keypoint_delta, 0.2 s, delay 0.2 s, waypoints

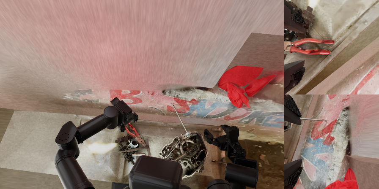R 389 1071 314, -19 59 78, 97 -2 24, 82. L -95 1239 367, 5 99 -11, 75 3 66, 69. Camera 1300, -1 90 43, 100 1 0

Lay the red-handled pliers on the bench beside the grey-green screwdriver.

L501549495502501505496501498
